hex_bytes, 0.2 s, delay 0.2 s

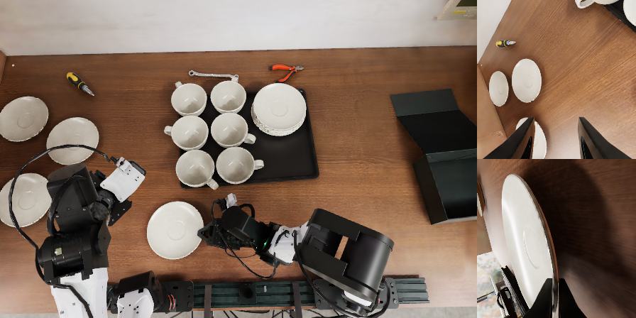R -109 893 121, -80 59 11, 59 81 -8, 5. L -289 679 201, -18 75 64, 67 57 -48, 36. Camera 920, -1 94 35, 100 1 0

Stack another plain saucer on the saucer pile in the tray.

8266DC74681881880DFFF8008008008008008009EF
